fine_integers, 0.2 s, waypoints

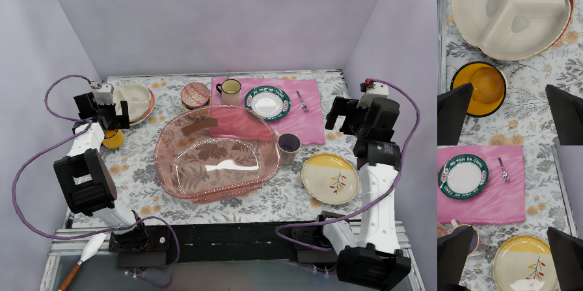R 297 -355 290, 91 -8 -42, -12 -99 -7, 91. L 418 420 139, 78 1 -63, 1 -100 -1, 91. Camera -208 18 982, 51 1 -86, -1 -100 -2
29719,-35527,29043,26305,-2089,16903,9070,41787,42042,13886,-28263,1,-13427,9120

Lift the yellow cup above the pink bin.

29720,-35528,29048,26303,-2088,16905,9070,41810,42076,13886,-28235,-4,-13442,9120
